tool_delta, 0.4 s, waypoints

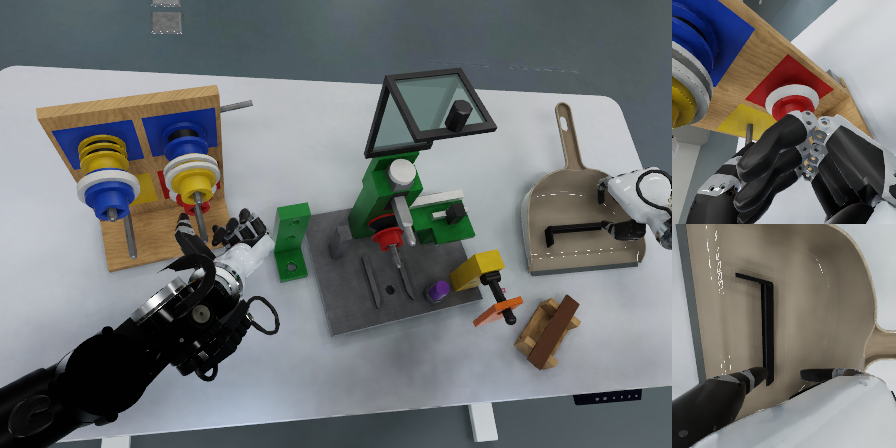R 600 695 370, -7 97 24, -16 -25 95, 29, tips -33 99 196, -38 152 215, -44 110 161, -64 116 153, -85 122 146. L -70 651 275, -61 47 64, 67 74 10, 51, tips 39 99 193, 42 182 205, 46 120 151, 68 124 144, 89 128 137. Camera 762, 16 90 40, 98 -18 0

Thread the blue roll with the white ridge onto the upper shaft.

R500500500500500500504t500501500i500500500 L464488444498499496506t500501500i500499500l500500500
